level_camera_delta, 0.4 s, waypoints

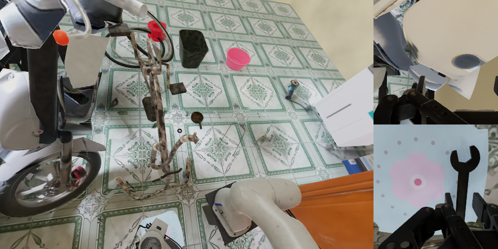R 14 1027 -92, 1 100 -1, -96 0 -29, 32. L -786 389 -22, -16 89 43, -94 0 -35, 87. Camera 1218, 16 86 49, 98 -19 0

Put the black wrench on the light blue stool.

R500526499500500500468 L500500500500500500501
